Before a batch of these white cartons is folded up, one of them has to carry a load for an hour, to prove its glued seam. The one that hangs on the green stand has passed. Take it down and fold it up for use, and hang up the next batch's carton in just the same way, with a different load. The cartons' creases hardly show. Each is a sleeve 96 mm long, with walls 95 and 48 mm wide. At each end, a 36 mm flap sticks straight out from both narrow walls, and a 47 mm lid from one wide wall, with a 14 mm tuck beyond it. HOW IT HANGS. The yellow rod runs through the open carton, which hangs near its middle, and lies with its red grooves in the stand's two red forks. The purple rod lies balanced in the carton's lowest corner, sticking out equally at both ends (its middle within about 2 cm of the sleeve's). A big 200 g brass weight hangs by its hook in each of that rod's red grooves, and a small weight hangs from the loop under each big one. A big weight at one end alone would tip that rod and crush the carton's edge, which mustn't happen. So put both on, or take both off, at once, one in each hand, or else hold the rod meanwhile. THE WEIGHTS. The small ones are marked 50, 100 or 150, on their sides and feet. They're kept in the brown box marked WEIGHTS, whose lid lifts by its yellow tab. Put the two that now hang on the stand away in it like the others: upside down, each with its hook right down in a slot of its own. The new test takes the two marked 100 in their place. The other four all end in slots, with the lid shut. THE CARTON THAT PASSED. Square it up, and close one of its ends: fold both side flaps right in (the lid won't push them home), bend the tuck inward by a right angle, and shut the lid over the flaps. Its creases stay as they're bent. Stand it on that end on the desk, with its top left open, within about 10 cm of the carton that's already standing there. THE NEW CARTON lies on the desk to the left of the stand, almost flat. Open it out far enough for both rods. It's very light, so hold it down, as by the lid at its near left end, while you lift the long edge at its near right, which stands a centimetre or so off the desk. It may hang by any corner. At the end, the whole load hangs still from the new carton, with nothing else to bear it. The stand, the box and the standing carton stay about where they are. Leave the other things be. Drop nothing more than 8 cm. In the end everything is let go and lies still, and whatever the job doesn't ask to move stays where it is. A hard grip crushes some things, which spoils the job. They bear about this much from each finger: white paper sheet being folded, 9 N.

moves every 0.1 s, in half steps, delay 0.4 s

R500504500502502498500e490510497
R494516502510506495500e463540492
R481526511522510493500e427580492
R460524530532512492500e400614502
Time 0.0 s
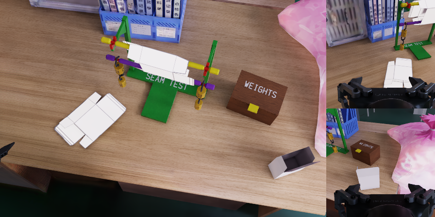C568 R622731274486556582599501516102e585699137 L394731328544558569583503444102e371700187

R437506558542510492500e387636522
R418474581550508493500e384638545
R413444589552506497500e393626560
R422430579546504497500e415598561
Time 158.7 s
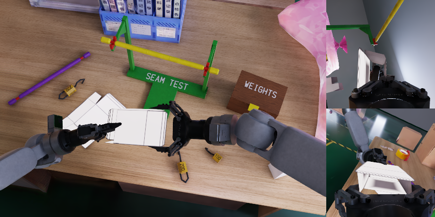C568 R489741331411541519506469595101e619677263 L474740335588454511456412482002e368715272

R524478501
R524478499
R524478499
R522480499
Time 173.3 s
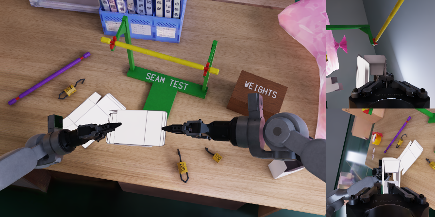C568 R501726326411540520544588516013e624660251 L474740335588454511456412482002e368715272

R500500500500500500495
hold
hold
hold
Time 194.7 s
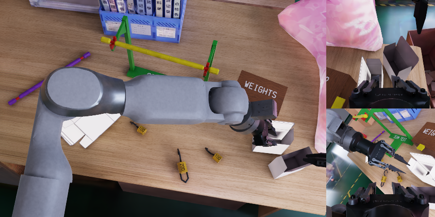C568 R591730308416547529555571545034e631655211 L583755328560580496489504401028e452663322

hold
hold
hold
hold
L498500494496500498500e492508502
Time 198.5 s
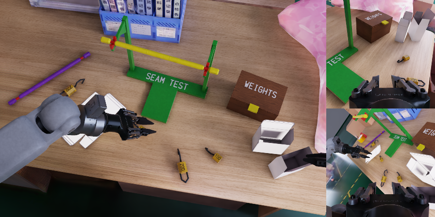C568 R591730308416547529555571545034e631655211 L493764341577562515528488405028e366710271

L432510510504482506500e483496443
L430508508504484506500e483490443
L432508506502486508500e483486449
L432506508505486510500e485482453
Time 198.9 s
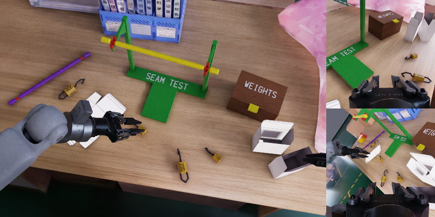C568 R591730308416547529555571545034e631655211 L482765343575562524539489409028e362712260

L436504506505488510500e486480457
L442502503504490508500e488480463
L448502503504490508500e490480469
L458502500502492508500e493482476
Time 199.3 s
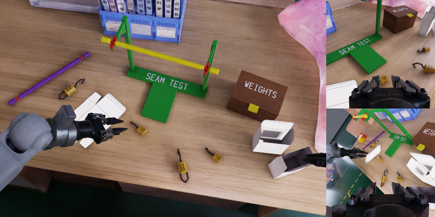C568 R591730308416547529555571545034e631655211 L468767345568565534549494413028e359710250

L470498500502496506500e495486486
L482498501e498492492
L492500500e500496498
L496500502
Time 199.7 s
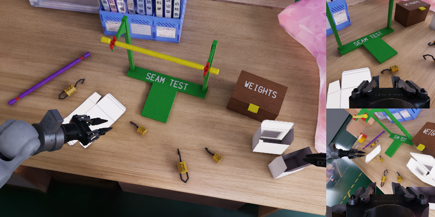C568 R591730308416547529555571545034e631655211 L458767345562567540555499417028e357706243

L496500502
L496500502
L496502500
hold
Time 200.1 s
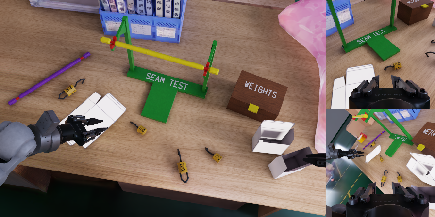C568 R591730308416547529555571545034e631655211 L456767345561568541556500417028e357705242

hold
hold
L449546515494486506500e499498490
L349634527487464517500e498496468
L319658514485460521500e498496460
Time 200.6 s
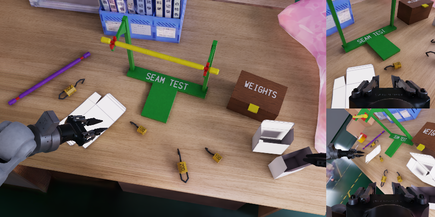C568 R591730308416547529555571545034e631655211 L455767345561568541556500417028e356704241

L392594498491478513500e499498476
L474522499
hold
hold
hold
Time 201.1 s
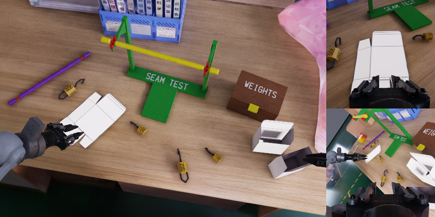C568 R591730308416547529555571545034e631655211 L429790348544577546572501430028e356704237

R490510505502496492500e498494508
R467536520504482472500e492476542
R428568538511460451500e481456591
R379590555521438443500e468452638
R321606560529422446500e452468671
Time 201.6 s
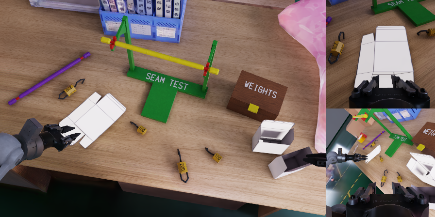C568 R592731308417548529556569545034e630653215 L429790348544577547571501430028e356704236

R256606550538414462500e436494686
R207594521541412484500e424524681
R192570479536420504500e423546661
R229540453527436515500e431552622
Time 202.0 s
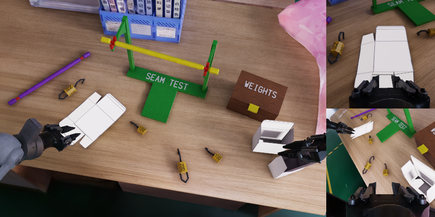C568 R572749320435576511555536576034e624649235 L429790348544577547571501430028e356704236

R323516454515460513500e454538573
R425504476504484508500e480516529
R484502493
hold
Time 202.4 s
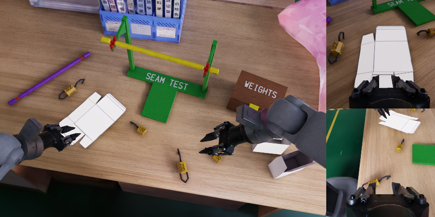C568 R515764321436577498506508599034e612652264 L429790348544577547571501430028e356704236

hold
hold
R490508503502502500500e498506504
R467524512504504504500e493528518
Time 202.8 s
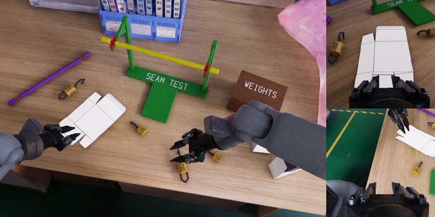C568 R506764319434575495499506600034e608657272 L429790348544577547571501430028e356704236

R433542518506506508500e486558535
R403560525507512510500e477590545
R379566529507516514500e469614548
R363566526509520518500e462634542
R359562524507526520500e458648530
R363554518505528522500e451652515
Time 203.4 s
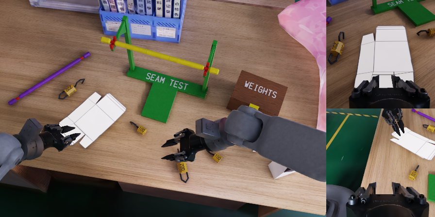C568 R495772324431572504506501600034e605668276 L429790348544577547571501430028e356704236

R377544517503532520500e448648501
R397536514499532518500e449636489
R418526511497528516500e453614481
R444520509497524510500e463586480
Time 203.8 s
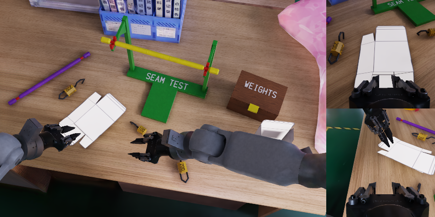C568 R468784331424562522525495597034e597694282 L429790348544577547571501430028e356704236

R468512506498514506500e475552485
R484502501e490522495
R498500504
R498498502
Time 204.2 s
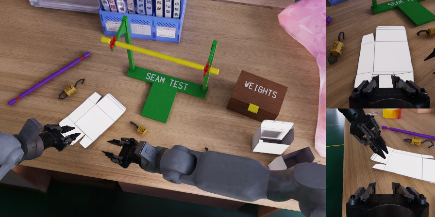C568 R451790334425554538545500589034e589716281 L429790348544577547571501430028e356704236

hold
hold
hold
hold
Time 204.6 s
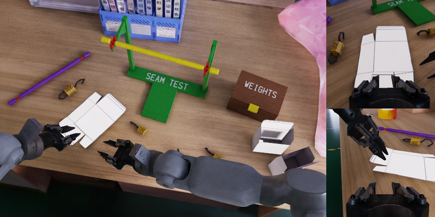C568 R449791334425553539547500588034e587721279 L429790348544577547571501430028e356704236

hold
L496506498e500500500
L492522496e500500498
L490528493e500502498
L492518494e500502498
L496504498
L498504498
L498504498
L498504498
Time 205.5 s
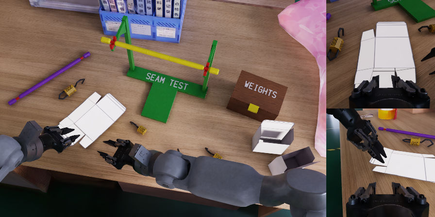C568 R449791334425553540547500588034e587721279 L428793348545576547571501430028e356704236

L498504498
L498504498
L498504498
L498504498
L498504498
L498504498
L498504498
L498504498
L498504498
R490506503 L498504498
R480512503 L498504498
R478508505 L498504498
R485504511 L498504498
R489502515 L498504498
R489502513e488514499 L498504498
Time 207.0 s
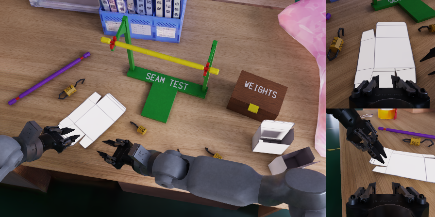C568 R447792334425553540547500588034e585721280 L428793348545576547571501430028e356704236

R488492509498502496500e488508501 L498504498
R490484507496502494500 L498504498
R486472507496500496500 L498504498
R487470511498498496500 L498504498
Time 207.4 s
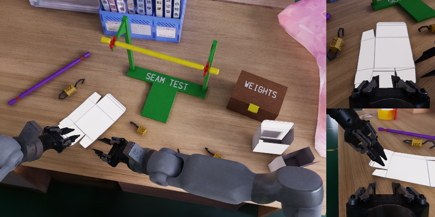C568 R445792337425553540547500588034e582722281 L428793348545576547571501430028e356704236

R485474511500498496500 L498504498
R485476513498500496500 L498504498
R487482515498500494500 L498504498
R487482517498500494500 L498504498
